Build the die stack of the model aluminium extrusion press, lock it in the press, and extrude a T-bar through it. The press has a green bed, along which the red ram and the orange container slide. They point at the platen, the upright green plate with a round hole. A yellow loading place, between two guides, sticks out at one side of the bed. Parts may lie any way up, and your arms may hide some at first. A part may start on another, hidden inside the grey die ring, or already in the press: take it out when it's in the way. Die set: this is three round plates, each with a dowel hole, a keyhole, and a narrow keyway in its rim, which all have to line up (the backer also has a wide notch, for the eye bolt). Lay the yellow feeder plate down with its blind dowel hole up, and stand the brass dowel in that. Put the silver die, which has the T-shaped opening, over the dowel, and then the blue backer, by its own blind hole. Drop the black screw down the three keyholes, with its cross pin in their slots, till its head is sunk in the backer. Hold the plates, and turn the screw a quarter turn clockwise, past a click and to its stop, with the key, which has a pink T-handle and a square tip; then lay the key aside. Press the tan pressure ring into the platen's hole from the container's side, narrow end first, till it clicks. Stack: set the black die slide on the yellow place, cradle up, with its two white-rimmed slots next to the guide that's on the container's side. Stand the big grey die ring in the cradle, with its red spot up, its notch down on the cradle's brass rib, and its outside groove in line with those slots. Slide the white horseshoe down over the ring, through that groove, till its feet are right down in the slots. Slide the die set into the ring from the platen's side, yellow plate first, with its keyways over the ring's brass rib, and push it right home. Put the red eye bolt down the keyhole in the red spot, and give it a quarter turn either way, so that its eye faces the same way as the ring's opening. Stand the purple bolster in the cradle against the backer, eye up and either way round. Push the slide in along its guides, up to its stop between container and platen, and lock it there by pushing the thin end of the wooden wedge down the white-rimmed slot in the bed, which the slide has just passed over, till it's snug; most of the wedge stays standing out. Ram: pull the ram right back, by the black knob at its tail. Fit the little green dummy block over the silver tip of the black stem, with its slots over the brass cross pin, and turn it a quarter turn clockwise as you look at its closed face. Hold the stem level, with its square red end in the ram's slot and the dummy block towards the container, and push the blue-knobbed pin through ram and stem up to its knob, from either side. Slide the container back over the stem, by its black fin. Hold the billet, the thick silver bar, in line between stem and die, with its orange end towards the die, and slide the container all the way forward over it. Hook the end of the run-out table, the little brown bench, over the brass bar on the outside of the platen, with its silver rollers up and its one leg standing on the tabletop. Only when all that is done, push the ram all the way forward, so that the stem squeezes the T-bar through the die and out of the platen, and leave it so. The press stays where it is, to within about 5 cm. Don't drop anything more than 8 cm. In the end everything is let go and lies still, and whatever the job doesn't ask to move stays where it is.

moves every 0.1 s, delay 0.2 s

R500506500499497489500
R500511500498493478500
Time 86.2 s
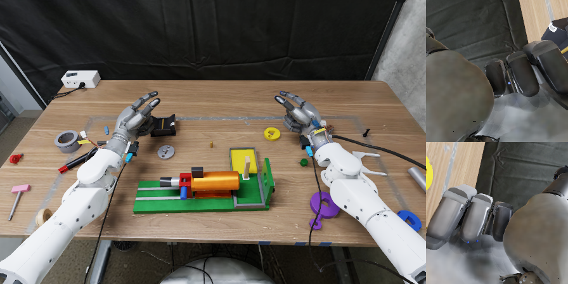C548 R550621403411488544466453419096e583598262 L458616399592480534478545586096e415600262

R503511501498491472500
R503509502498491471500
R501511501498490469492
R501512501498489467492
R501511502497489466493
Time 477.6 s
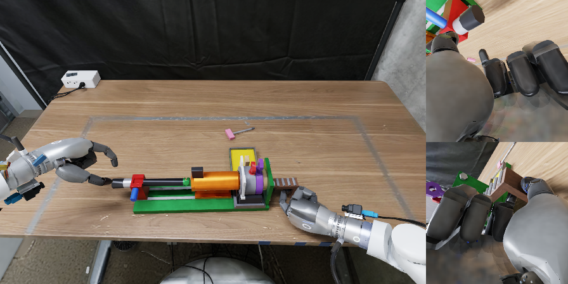C548 R554652342500514599600506499010e615577226 L432627342542591500499500600039e394589221

R501500500500500500513
R498498500
R498498500
R498498500
R499498500
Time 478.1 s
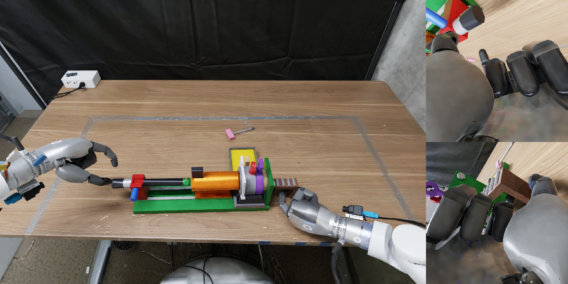C548 R555653341500515599600505499028e616577226 L432627342542591500499500600039e394589221

R499496492
R500494483
R500494475500498500500
R501496473499496500500
R501498476499496499500
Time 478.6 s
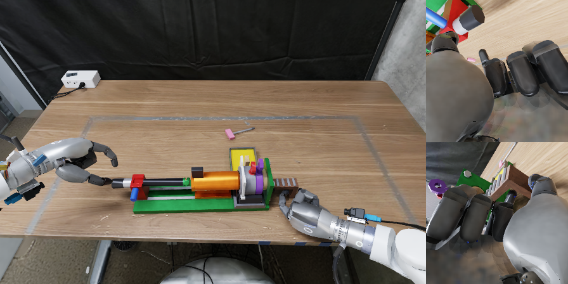C548 R554650338499514599600506500028e617575224 L432627342542591500499500600039e394589221

R501499485
R501500488500497499500
R501499489500496500500
R501500489500496499500
R502500491500496499500e500498494
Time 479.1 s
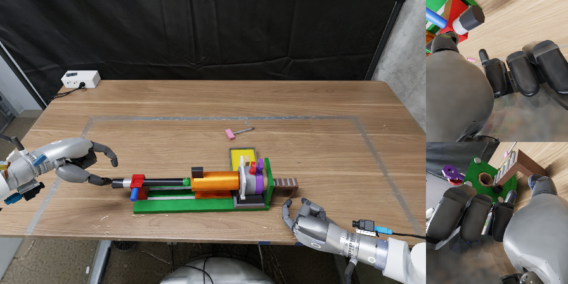C548 R553649329494514599600507505028e619569222 L432627342542591500499500600039e394589221

R501500491500496499500e499500493
R502499493500498500500
R501500493499498500500
R501500493499497500500
R502500496
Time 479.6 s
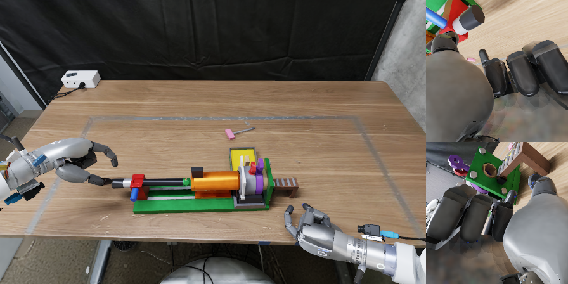C548 R553648325488514598599506511028e620568220 L432627342542591500499500600039e394589221

R503500499e499501496
R502500500e499502496
hold
hold
hold
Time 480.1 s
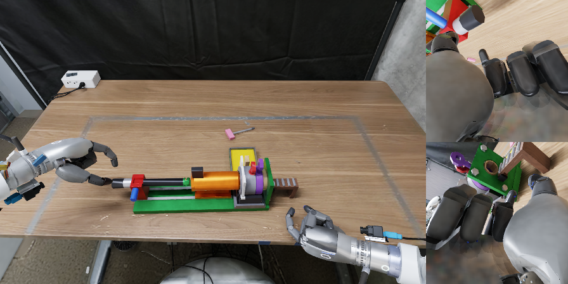C548 R554648324485515598599506514028e620568219 L432627342542591500499500600039e394589221

hold
L501510500
L501518500
L502518500
L502514500
L502511501
L501510501
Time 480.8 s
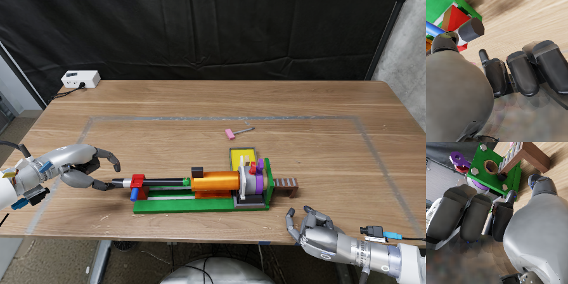C548 R554648323485515598599506514028e620568219 L432633341542591500500500600039e395590221

L501507501
L501504501
L501504501
L501506501
L501507501
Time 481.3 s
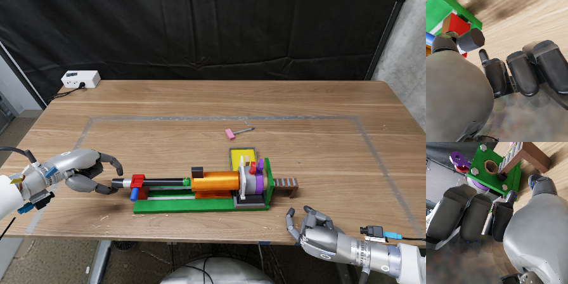C548 R554648324485515598599506514028e620568219 L432637341542591500500500600039e396590221

L501505501
L501502501501500500475
L501500501501500500475
L501500501500500499490
L501500500500500499494
